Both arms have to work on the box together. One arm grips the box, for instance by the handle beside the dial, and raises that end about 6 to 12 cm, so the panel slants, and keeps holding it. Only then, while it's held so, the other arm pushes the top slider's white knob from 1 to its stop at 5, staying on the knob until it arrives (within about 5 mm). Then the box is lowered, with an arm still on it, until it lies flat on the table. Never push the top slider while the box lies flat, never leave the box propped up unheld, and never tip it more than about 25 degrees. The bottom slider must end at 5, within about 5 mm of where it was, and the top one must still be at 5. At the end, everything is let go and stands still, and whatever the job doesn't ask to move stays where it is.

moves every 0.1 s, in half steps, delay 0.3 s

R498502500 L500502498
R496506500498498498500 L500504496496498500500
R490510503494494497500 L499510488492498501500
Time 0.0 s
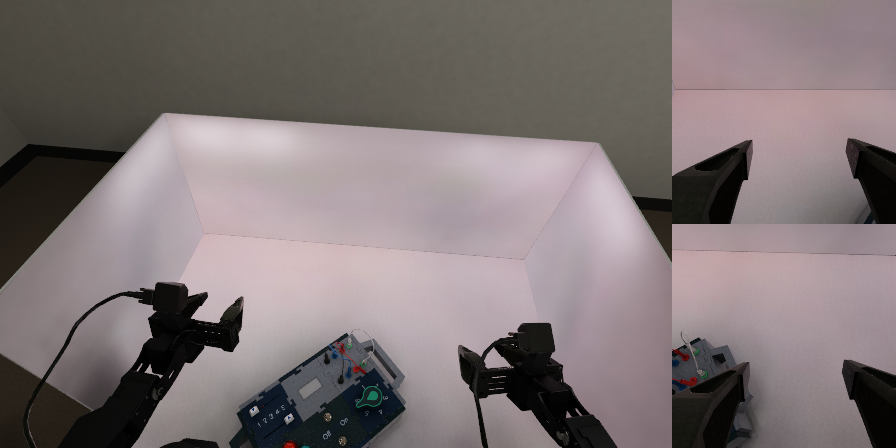C548 R570660318485562577599510511069 L449650338524541588597487479069

R486514505490494497500 L500516484488500501500
R481518508487490493500 L504520476484500502500
R477516512487486491500 L503524472480496502500
R471520515483484492495 L502532462474496503492
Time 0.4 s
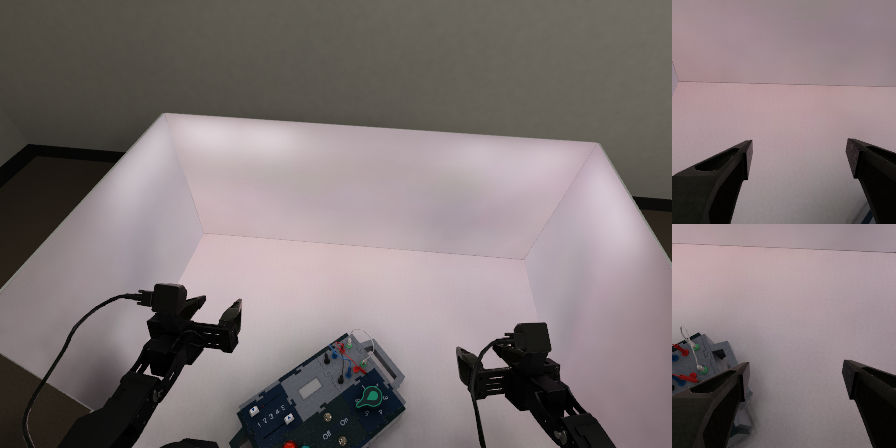C548 R569662318484564575599509513069 L448651337523544587597486482069

R468524517481482490495 L502536458472498505492
R460528520479480488490 L497542452468494503485
R456534520479478486492 L499546448464494504489
R456536520479476486488 L499552446460494504482
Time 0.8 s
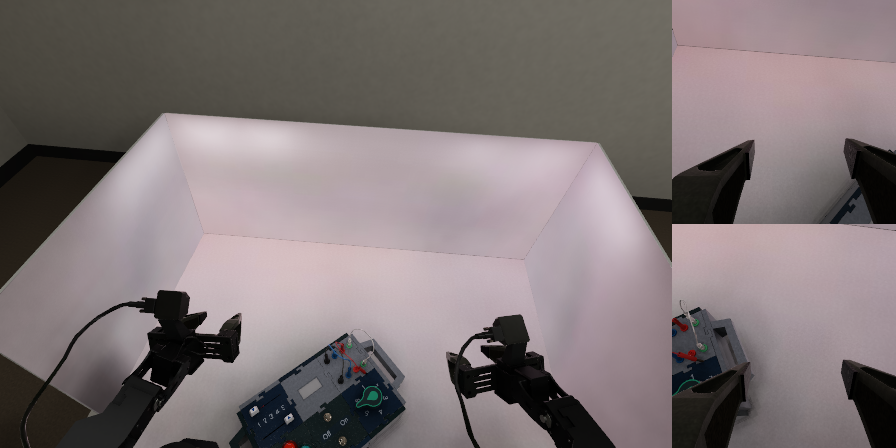C548 R565667319482573566598505521066 L448657331520556581598483487064

R456540520479478486491 L499554446458492504486
R456538520479478488488 L499556446456492502480
R454538521479478488491 L501558444456494502486
R454538523479478488488 L499562444454492502481
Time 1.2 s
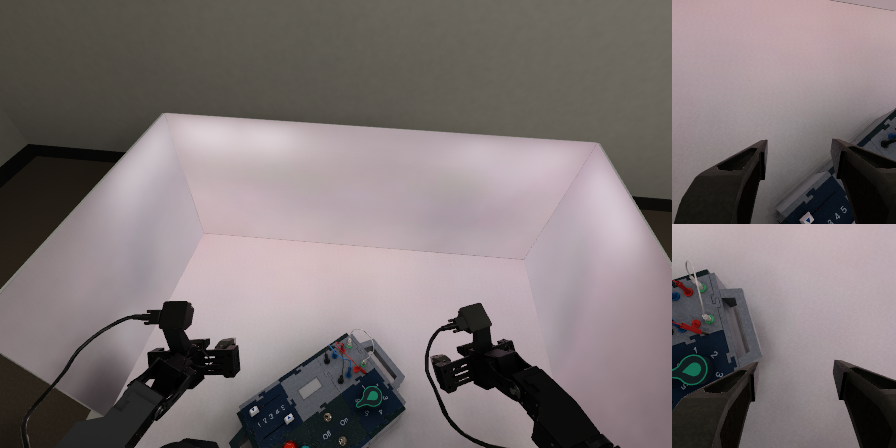C548 R558675321481584551594501534053 L447666322516572567598482496043

R454538521479478488491 L499564444454490502487
R454538521481480490490 L499564444454490502487
R454538521485482491493 L499564444454490502493
R458538520487486493493 L497562448454490502495
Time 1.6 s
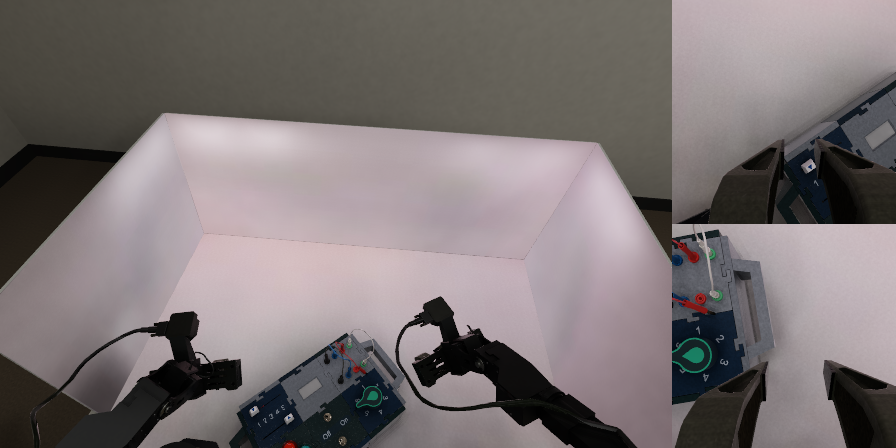C548 R550685323483592534589499547038 L447675312513587547598482506018

R462536518491490495500 L498558454456490502500
R473518515496494498500 L497540470470494501500
R479512514 L497536474474496501496
R479510514502496500500 L498534476476496500500
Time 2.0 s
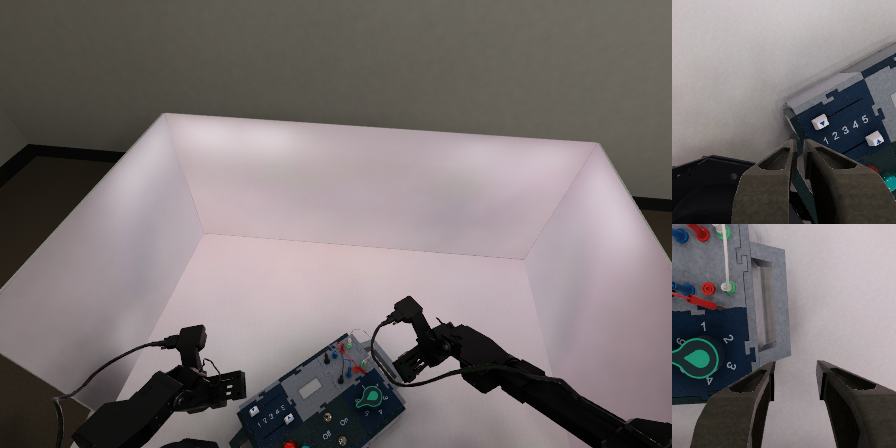C548 R543695325486597520583500556028 L447687302510597520598487518002

R481510512 L498530480478496502500
R481506512 L498526484480496502500
R485502512 L499524486482496502500
R487500513 L499522490484498500500
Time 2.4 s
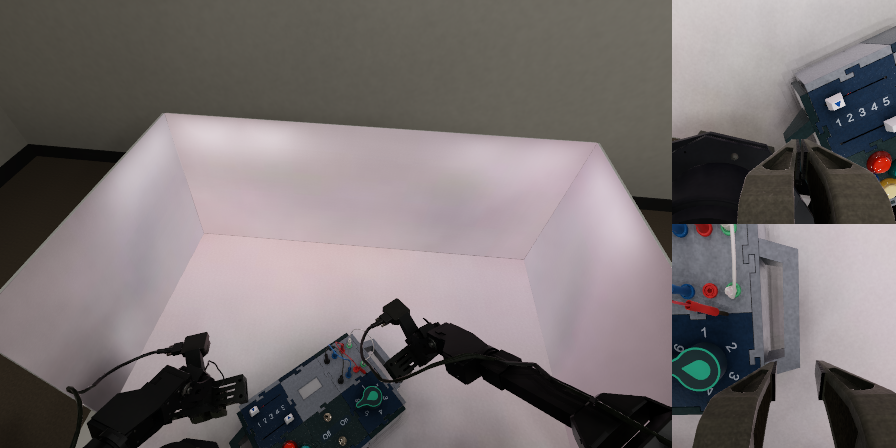C548 R541699326487598517581500558027 L447692299509599508597489522000

R489498511 L499518490488498499500
R491498509 L499516492488498501500
R491498509 L499518494486498501500
R493496509 L499514494490498501500
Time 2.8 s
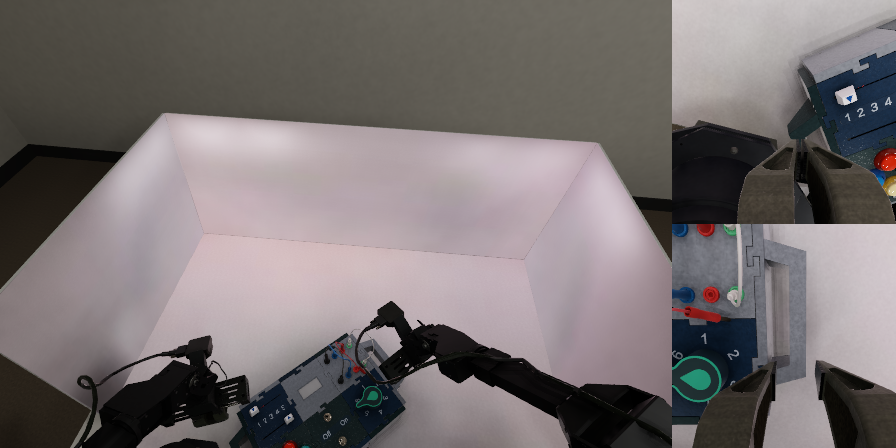C548 R539702327488598517581500559027 L446695298509600499597491525000

R493494507 L500510498494498501500
R497494506 L502508498494500499500
R496492504 L500506498
R495490507
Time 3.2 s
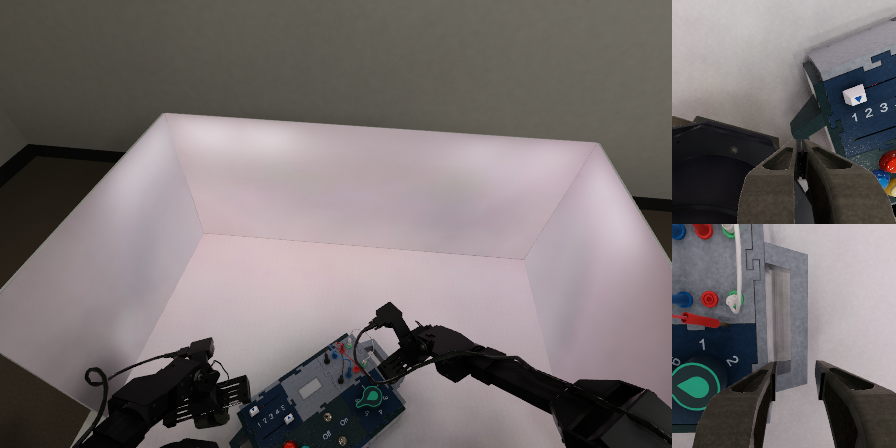C548 R538703327487598517581500559027 L446698297509599493596493527000

R496490504
R498492502
R496490504
R496490502
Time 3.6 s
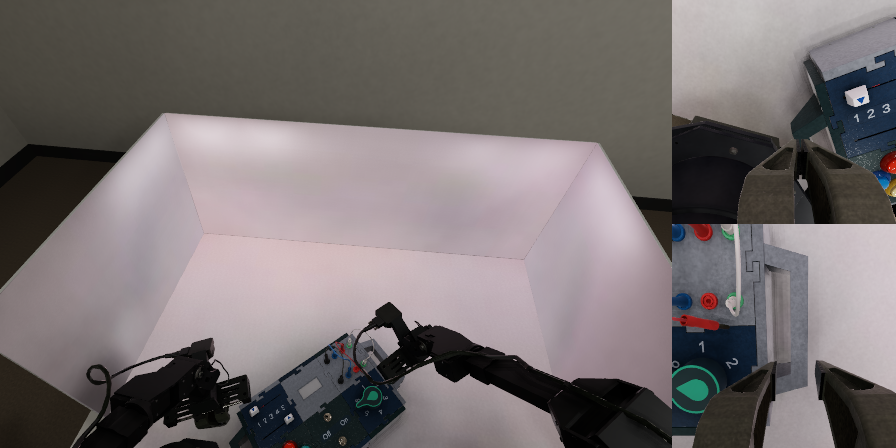C548 R538704327487598518581500559027 L446699297509599491596494527000

R498492502
R500492502
R500494502
hold
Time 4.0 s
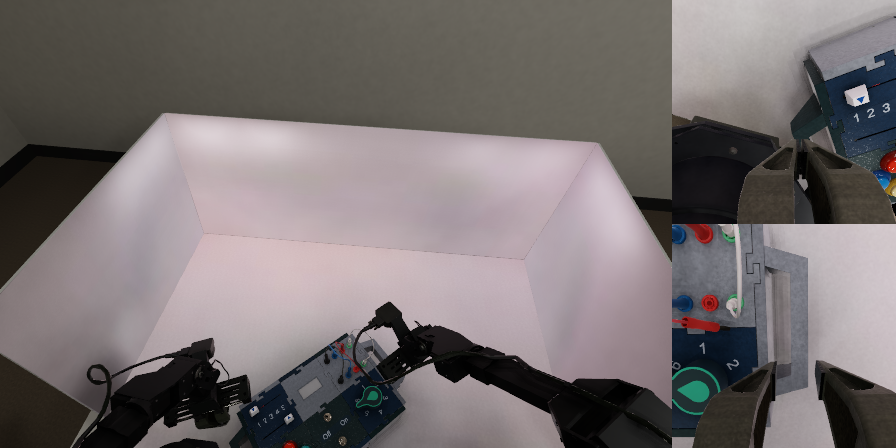C548 R538703328487597518581500558027 L446699297509599491596493527000

hold
hold
hold
R502512502
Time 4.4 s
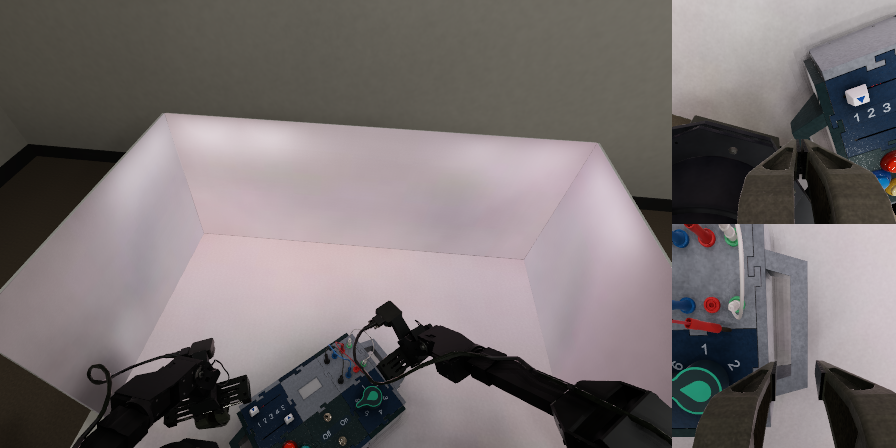C548 R538703328486597519581500558027 L446699297509599491596494527000

R504524502
R504538504
R504544504
R504540504
R504538504
R504534502
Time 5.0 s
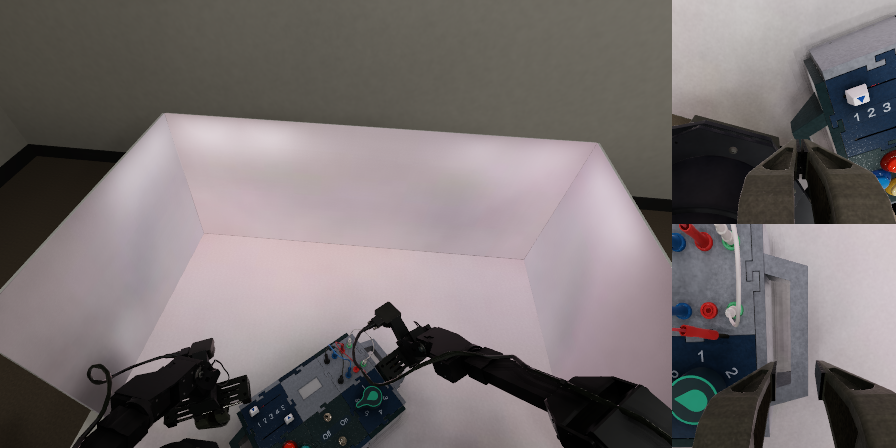C548 R537705329486597520581500558027 L446699297509599491596494527000

R504532502
R504530502
R504532500
R502530502
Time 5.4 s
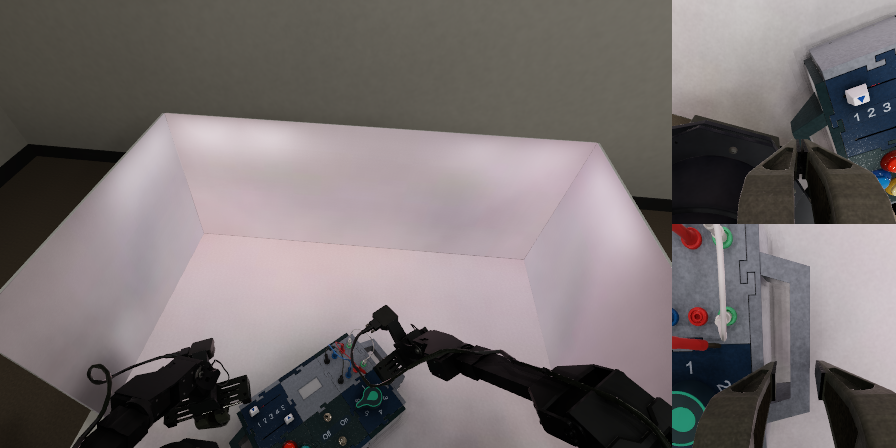C548 R537711330486597520581500559027 L446699297509599491596494527000

R504530504
R502524502
R502520500
R500514502498502500493
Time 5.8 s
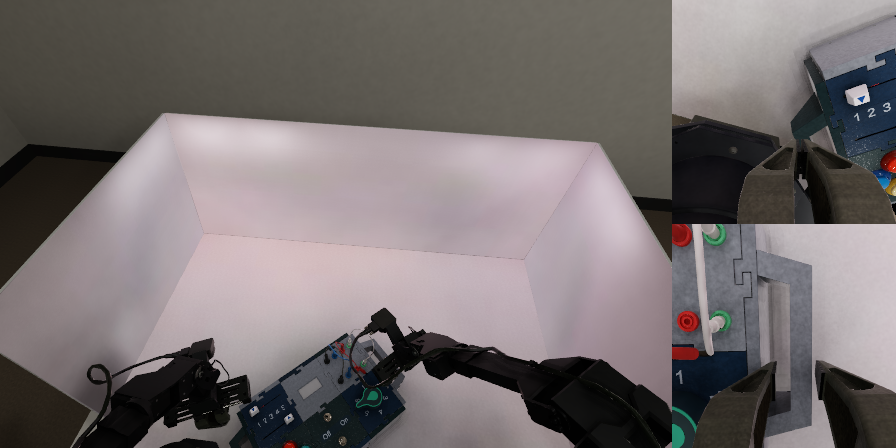C548 R536714330486597520581500559027 L446699297509599491596494527000

R500510502498502500493
R500508502498500500476
R500506504500500500478
R498502502500500498486
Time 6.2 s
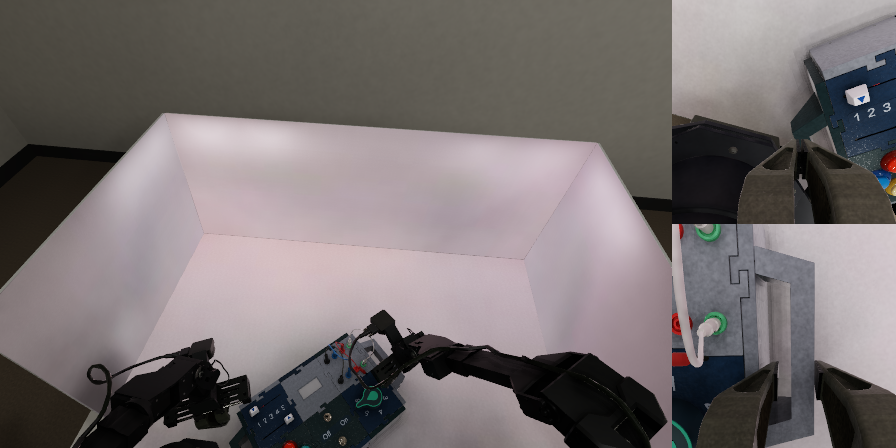C548 R536717330486597519581500558023 L446699297509599491596494527000

R498498502502500496486 L502502500
R494484505503500494486 L502504500
R490472505505500491490 L504508500
R486456503509498489490 L504514500
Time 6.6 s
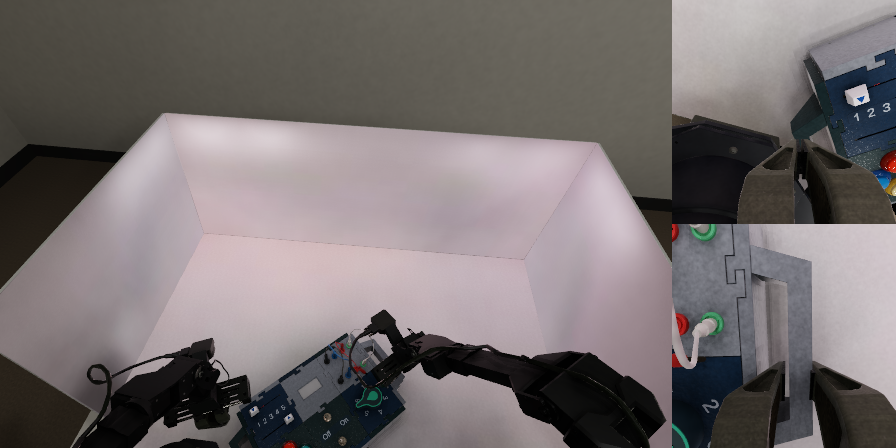C548 R537717330487597519582499557015 L446699297509599491596494527000

R480438506515496488490 L504518496
R476430504517494488490 L503520492
R474430503517494488490 L503520492
R478448506513494493490 L503514494
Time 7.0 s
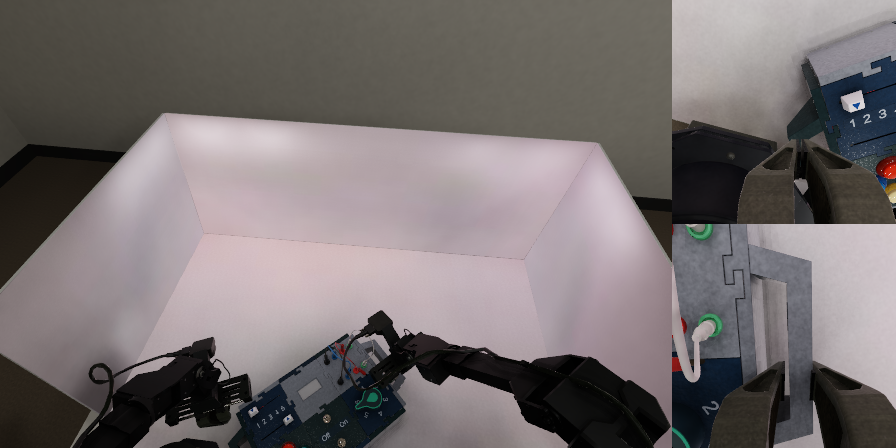C548 R537714329494598520583494556015 L447700298509599492596493527000

R478450506513494493490 L501512492
R478452504511496493490 L499514492
R478452504511494493490 L499514492
R480460506510494497490 L501512492
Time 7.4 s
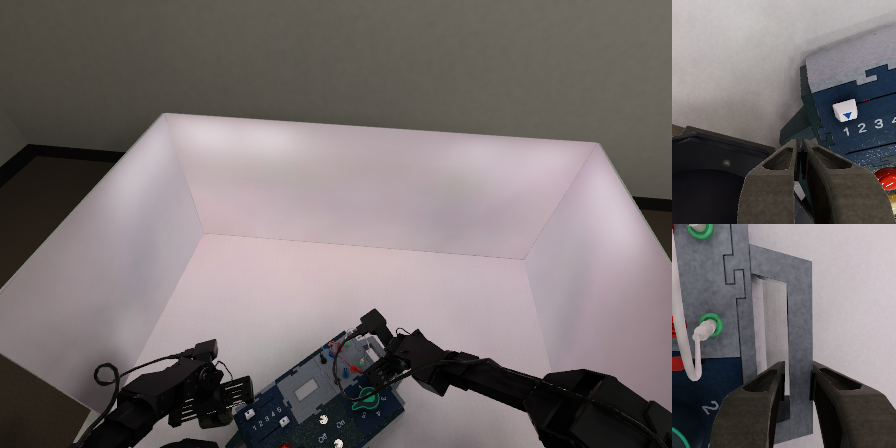C548 R535706328502597525581484556015 L447702298509599492596493527000

R480464506510494497490 L499510492
R482464506510496497490 L499510490
R482466504510494497490 L501510492
R482466504510494497490 L501510492
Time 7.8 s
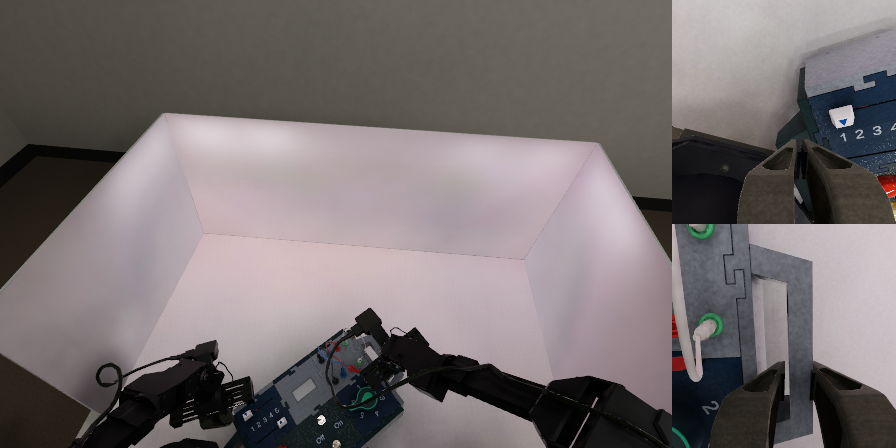C548 R533702327506596528581479555015 L447703298509599492596493527000

R484470506508494499490 L501508492
R484472506508494499490 L501506492
R484472504508494499490 L499508492
R484472506508494499490 L499508492
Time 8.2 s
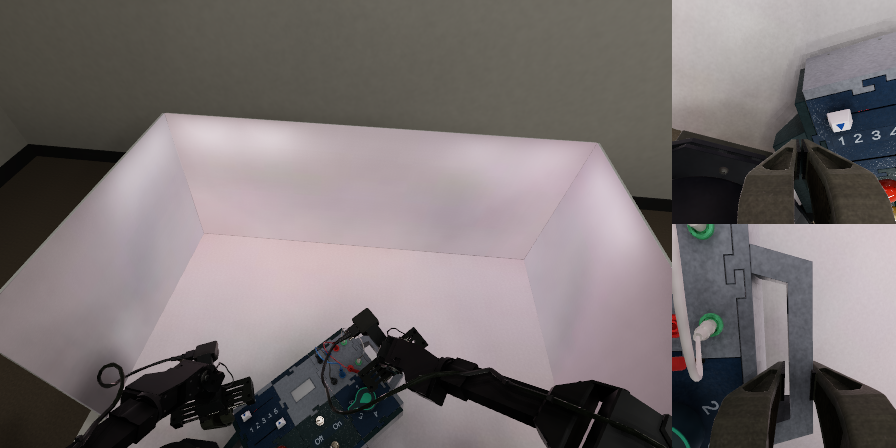C548 R533699326508595530580476555015 L447704298509599492596493527000

R486476505508494499490 L499504492
R487480509506494501490 L499502494
R487480509506494501490 L499502494
R489482509506494501490
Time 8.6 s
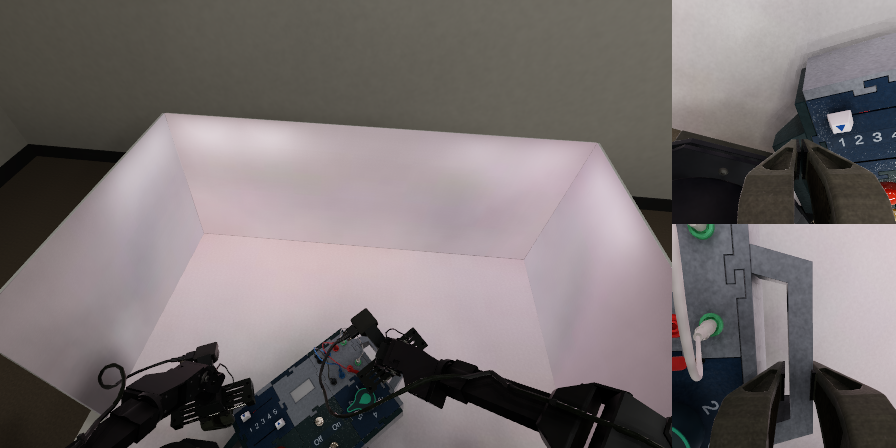C548 R533698325510595531580474554015 L447705298509599492596493528000

R487482509506494501490
R489482509506494501490
R491486507504496502490
R497492506
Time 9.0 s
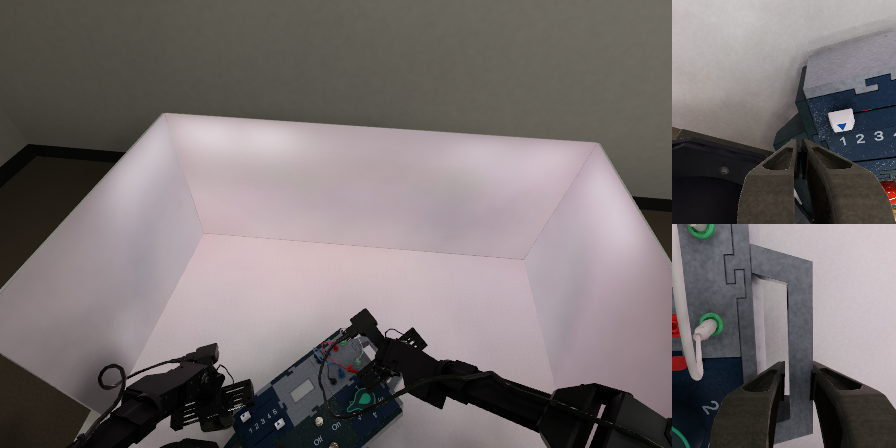C548 R532698325510594531580474554015 L447705297509599491596494527000

R498496504
hold
hold
hold
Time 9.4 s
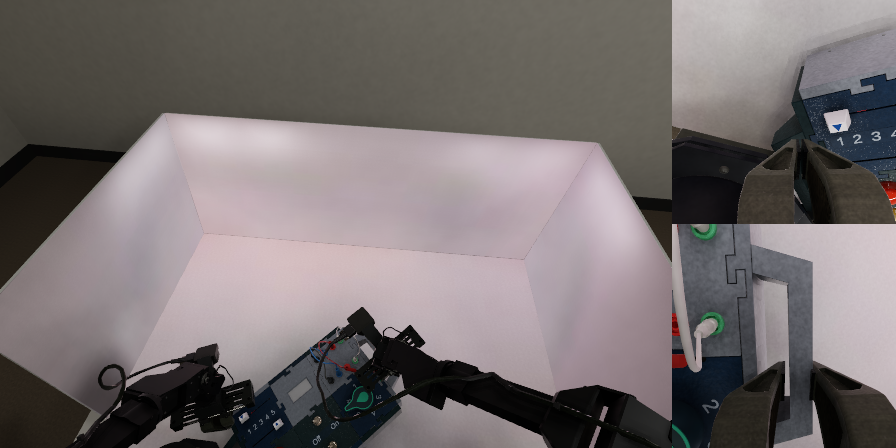C548 R531696326508594533578473556015 L447705297509599491596494527000

hold
L502506500
L504510502500500502500
L506518501
L506526501498500502500
L506528501
L504528504498498502500
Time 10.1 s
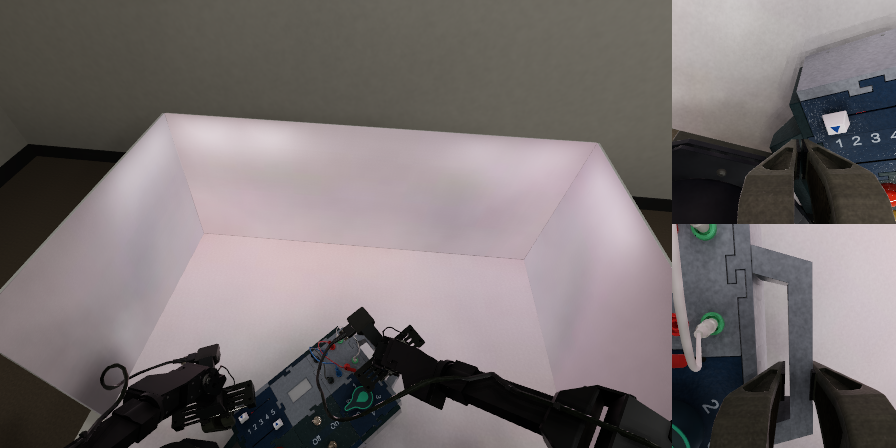C548 R531696326508594533578473556015 L448706297509599491596494526000

L507516507
L511508507
L519498514
L528492523
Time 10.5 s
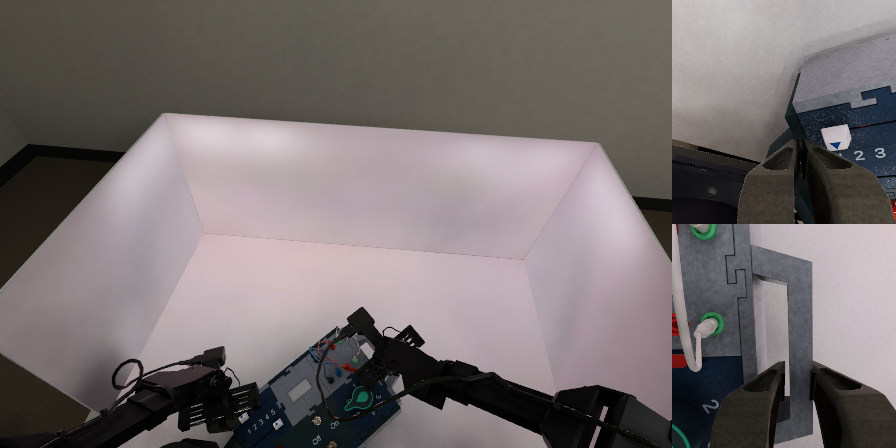C548 R531696326508594533578473556015 L449710297508599490596495526000

L535488531
L539486532
L529488527
L526490524
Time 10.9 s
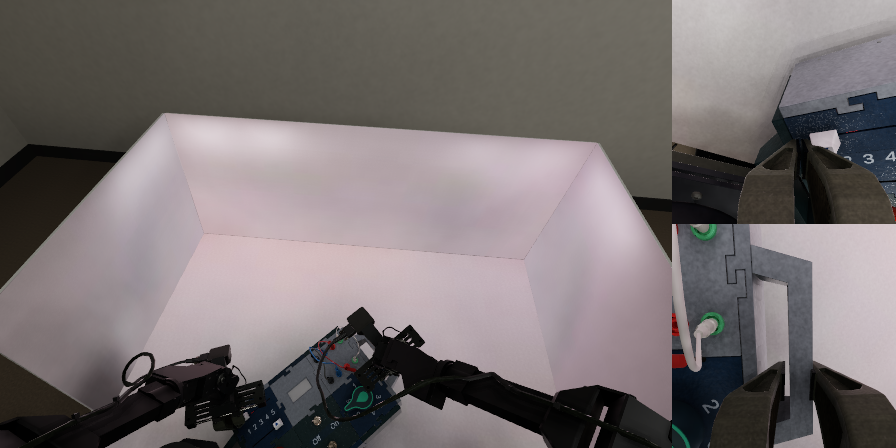C548 R531696326508594533578473556015 L452710299507599489596496526000

L527490526
L529490525
L522490522
L518492518
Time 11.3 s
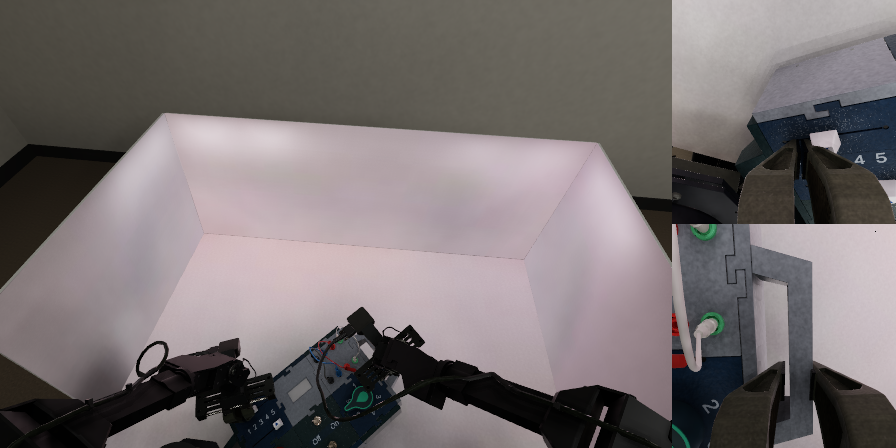C548 R531696326508594533578473556015 L456709302507599488597497526000

L518492518
L520492518
L522490518
L520492518
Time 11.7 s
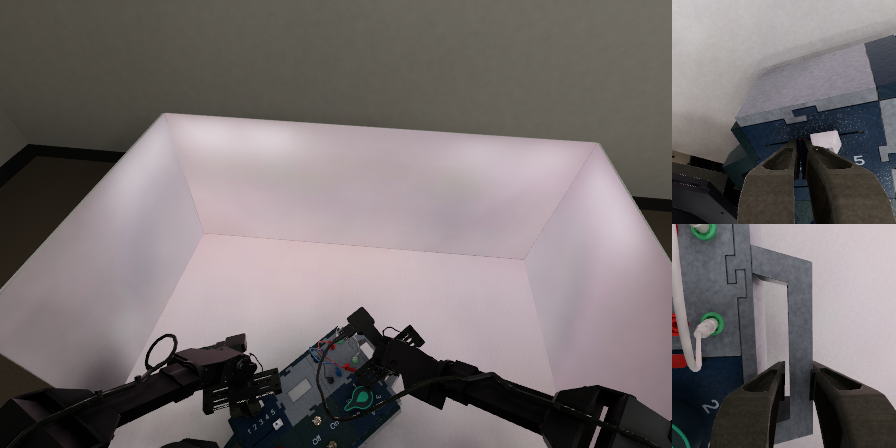C548 R531696326508594533578473556015 L459708304506599488597497526000

L518492518
L514492515
L509494511
L507494511
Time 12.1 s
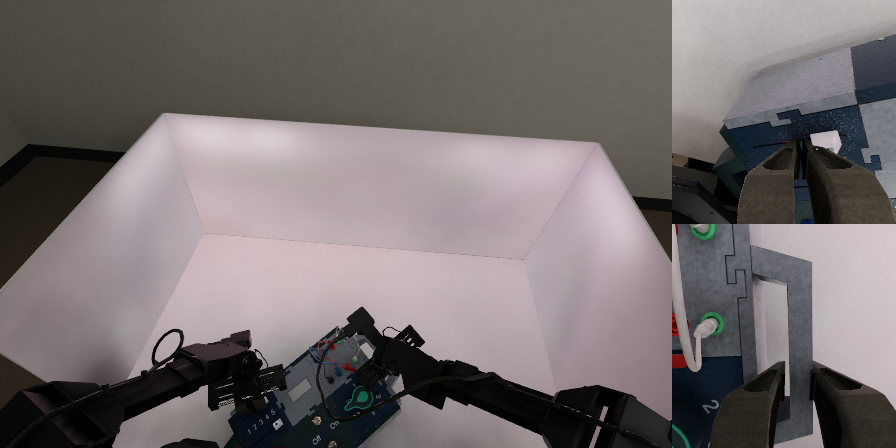C548 R531696326508594533578473556015 L461708305506599488597497526000

L507496509
L507494509
L507496509
L505496506
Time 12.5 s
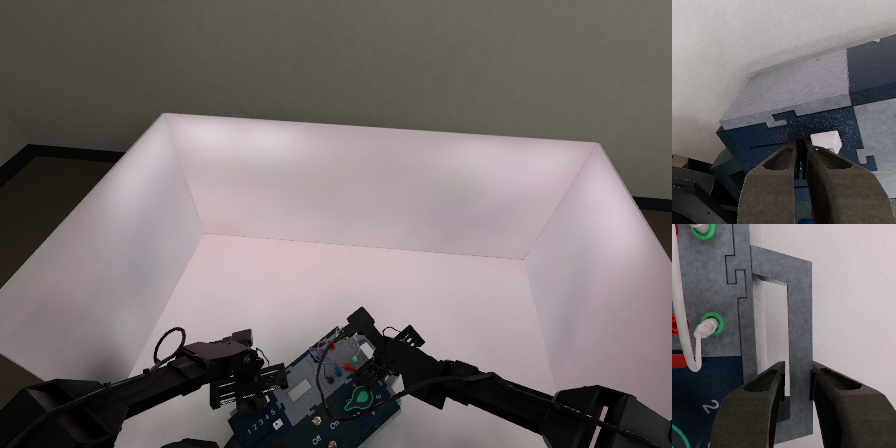C548 R531696326508594533578473556015 L461708306507599488597497526000

L505498506
L502498504
hold
L502498504
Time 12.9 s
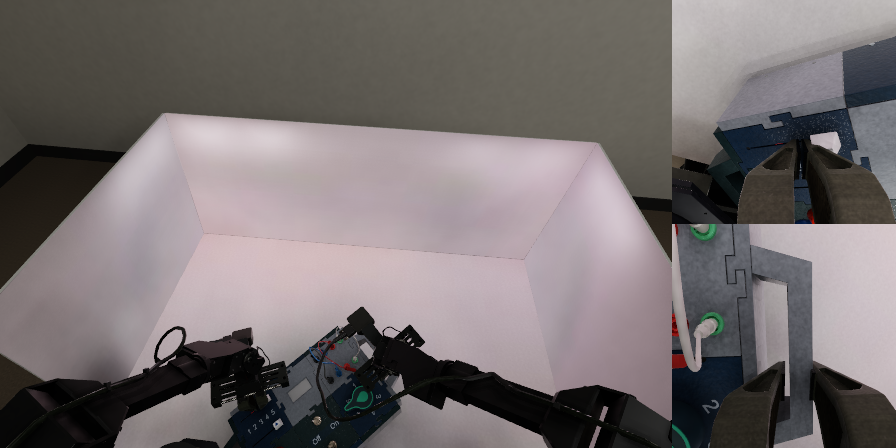C548 R531696326508594534579473556015 L462707306507599489596496527000

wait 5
L498498498
L496498496
R502504500 L489484493
R506508499498500502490 L483472488
R512518501497498506490 L480454484
R518532502493500509490 L478442484
R524544504491502511490 L479432486496498502514
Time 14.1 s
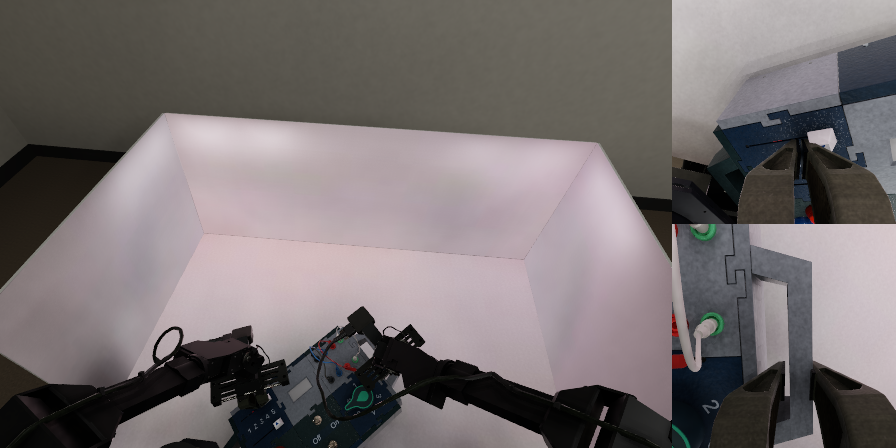C548 R531696327508594534579473556015 L462705307508599491596495526000

R528556503487502511490 L479430486496498504508
R533566505485502512490 L479434488496498504521
R532572503483504512490 L481440488496500504515
R530574503483504512490 L483458490496498502530
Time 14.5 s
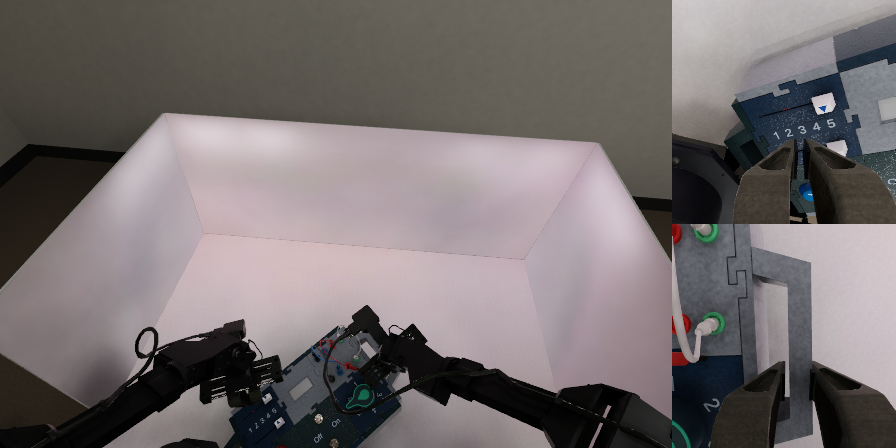C548 R532700328500595532579481558015 L460692305509599491596494526009

R528574499483504512490 L487472491496498502522
R524566498485506512490 L487488495496498502530
R522560496485504510490 L492498497496498502520
R519548492488506505490 L492502497496498504516
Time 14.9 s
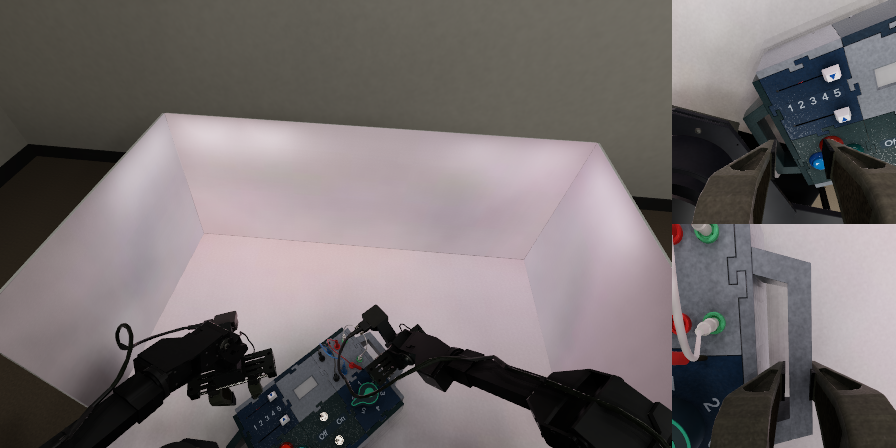C548 R534708331492596526580490559015 L458684304508599491597494525038

R515536492490506503490 L494504497496498504507
R513528489492506501490 L494504497
R511524489492504501490 L494504497
R513522489492504501490 L494504497
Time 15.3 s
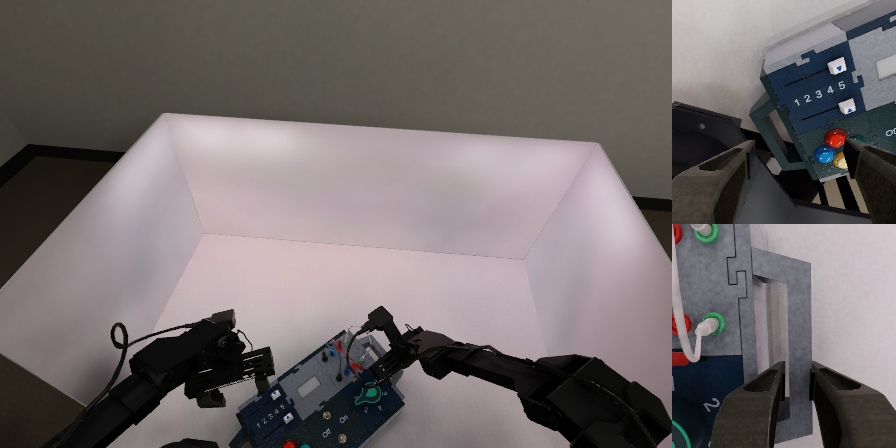C548 R536714332487597522580497560015 L458682304508599491596494526066

R513520489494506499490 L496504498
R511518487494504499514 L496504496
R511518487494504499514
R509510491494504501511
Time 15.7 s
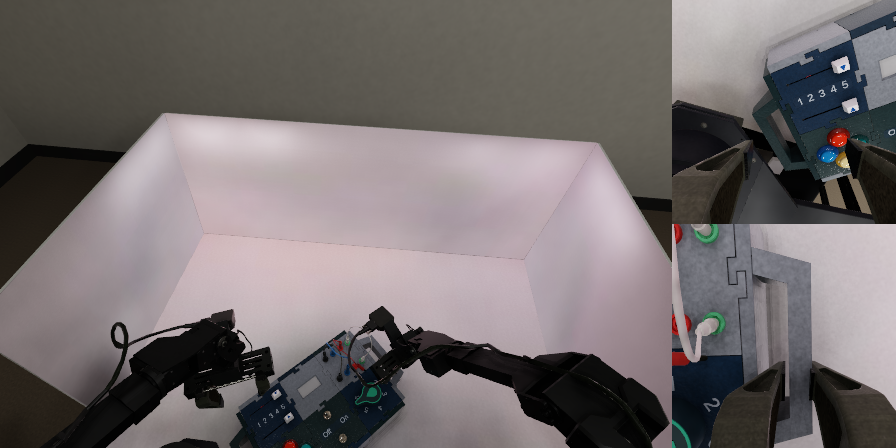C548 R536715332486597521580499560015 L458682303507599491596495526068

R505504487494502499500
R503486488
R503468490
R501448492
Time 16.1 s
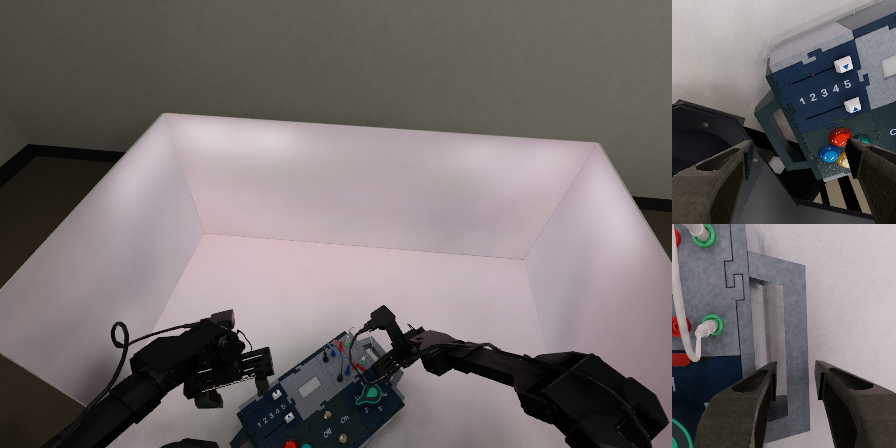C548 R536715332486597520581500558027 L457682303507599490596496526068

R501438492
R507436491500500500522
R511442493500500500522
R511456493500500500513
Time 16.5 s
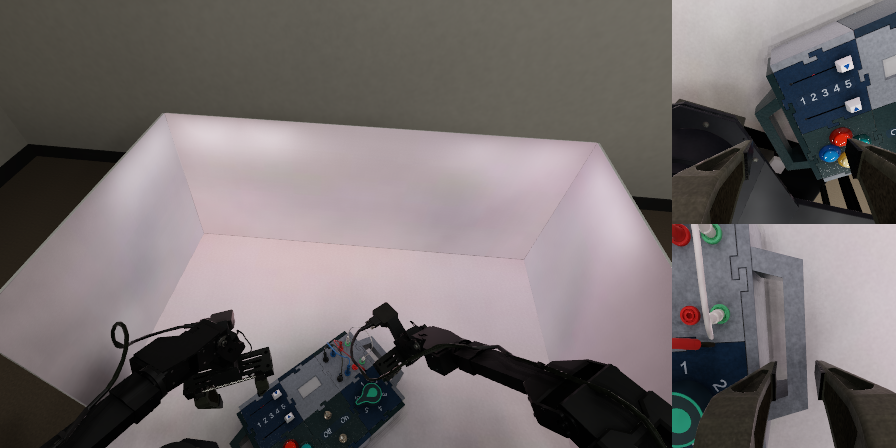C548 R537709331487597519582500558027 L457682303507599490596496526068

R514464497500498498521
R514472497498500498520
R512478497498500500512
R510482495
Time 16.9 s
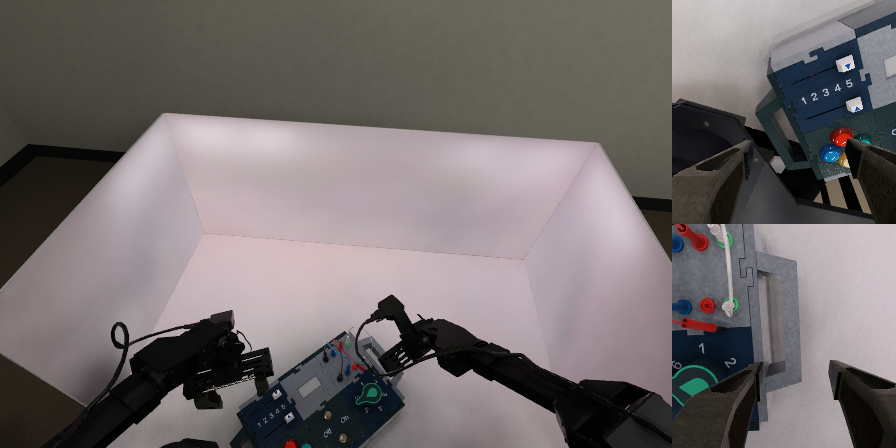C548 R539699330487597520582500558056 L457683303507599490596496526068

R508484497
R506490495
R506492495
R508490495
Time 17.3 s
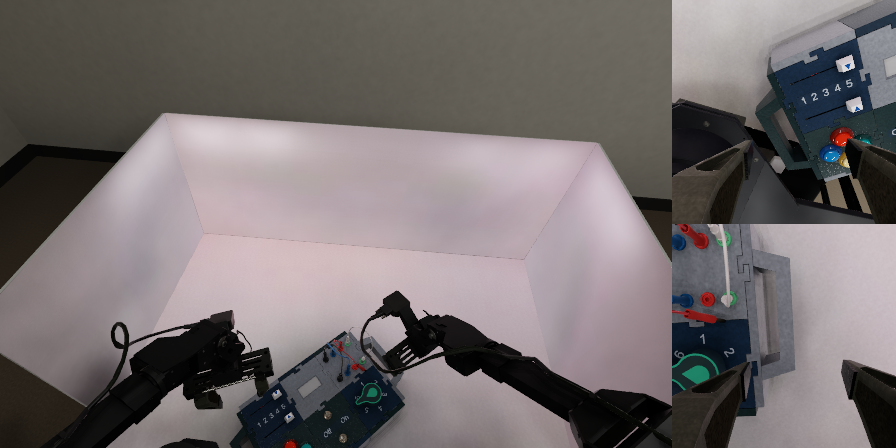C548 R541696330486597519582500557068 L457683303507599490596496526068

R510492495
R506496495
R504500496
R502502496
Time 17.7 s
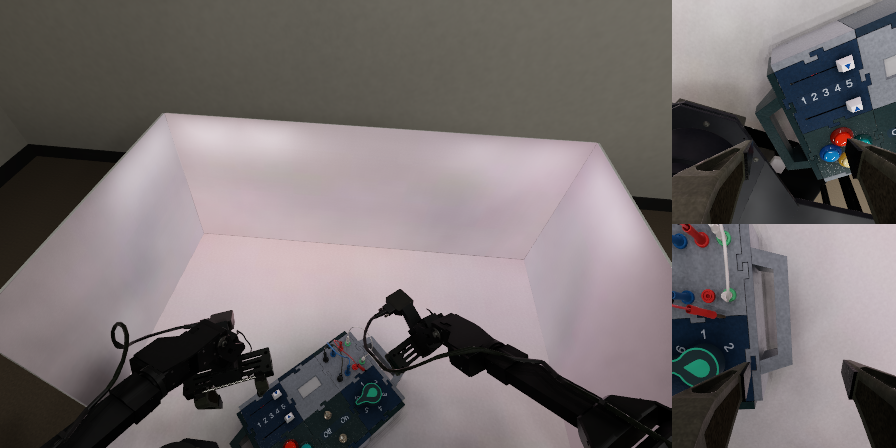C548 R542694329486597520582500557068 L457683303507599490596496526068

R502502498
R501504494
R499504494
R500504498
hold
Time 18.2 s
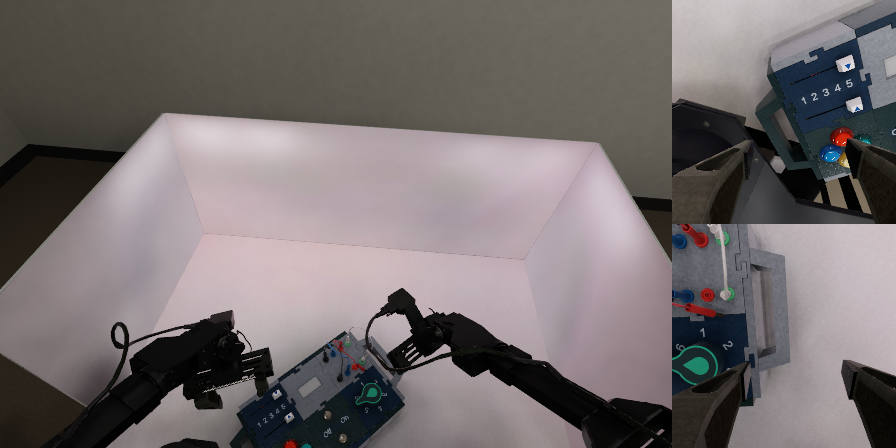C548 R543693329486597519582500557068 L457683303507599490596496526068

hold
hold
hold
hold
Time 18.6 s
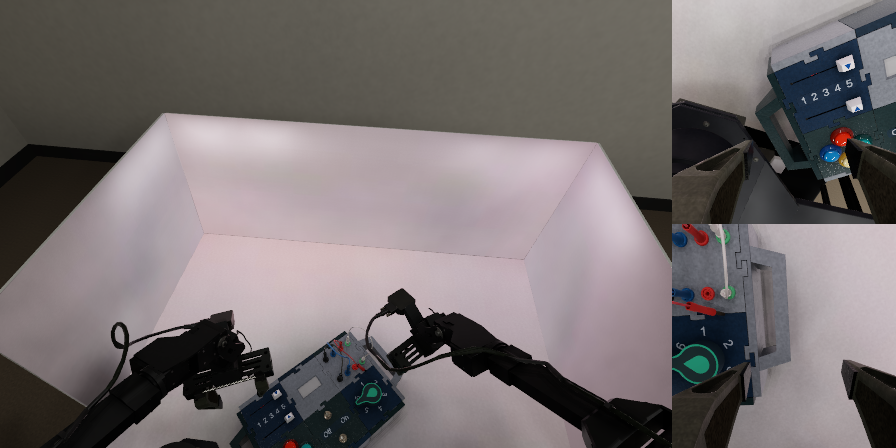C548 R543693329486597519582500558068 L457683303507599490596496526068

hold
hold
hold
hold
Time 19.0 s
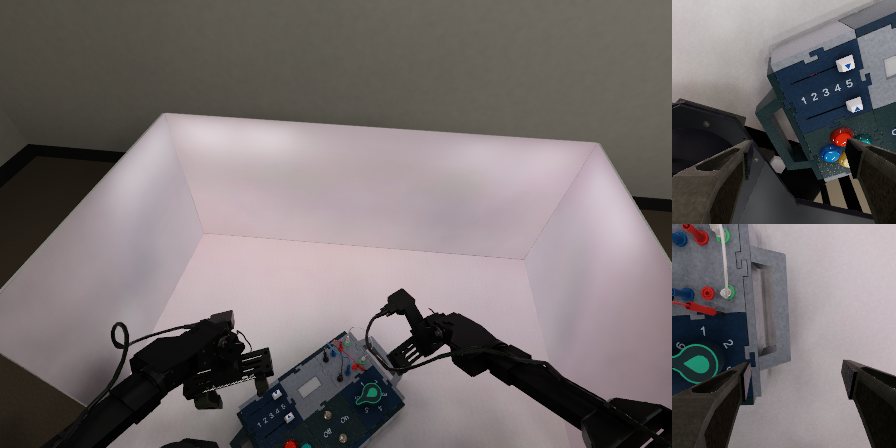C548 R543693329486597519582500558068 L457683303507599490596496526068

hold
hold
hold
hold
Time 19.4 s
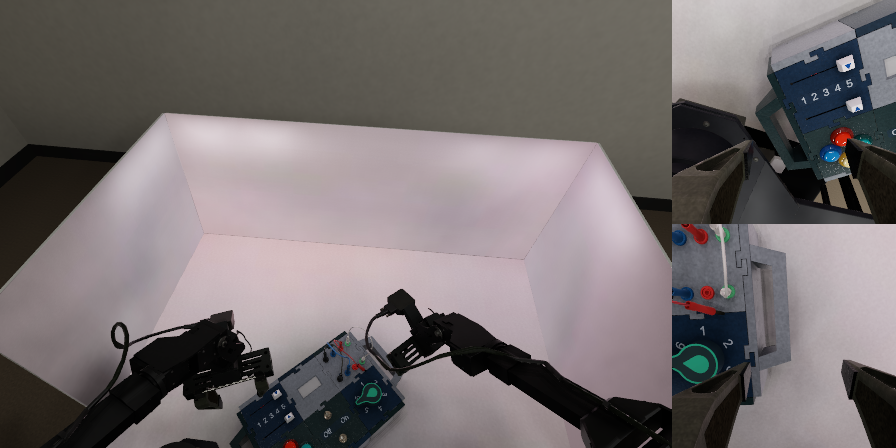C548 R543693329486597519582500558068 L457683303507599490596496526068

done
